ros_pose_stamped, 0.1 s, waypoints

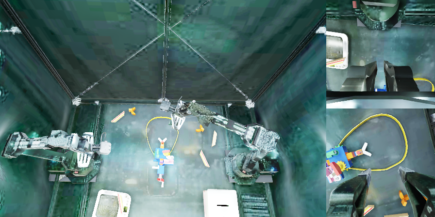R 200 -50 234, 12 35 -93, 95 -31 1, 39. L 2 337 275, 1 -8 -100, 100 1 1, 10. Camera -226 20 1231, 44 -2 -90, 1 -100 2
right_pose: {position: {x: 0.1995, y: -0.0500, z: 0.2335}, orientation: {x: -0.795, y: -0.576, z: -0.156, w: 0.109}}
right_gripper: {position: 0.0390}
left_pose: {position: {x: 0.0024, y: 0.3366, z: 0.2751}, orientation: {x: 0.702, y: 0.711, z: -0.025, w: 0.031}}
left_gripper: {position: 0.0099}

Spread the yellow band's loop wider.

right_pose: {position: {x: 0.1995, y: -0.0500, z: 0.2335}, orientation: {x: -0.795, y: -0.576, z: -0.155, w: 0.111}}
right_gripper: {position: 0.0388}
left_pose: {position: {x: 0.0024, y: 0.3364, z: 0.2751}, orientation: {x: 0.701, y: 0.712, z: -0.027, w: 0.035}}
left_gripper: {position: 0.0098}
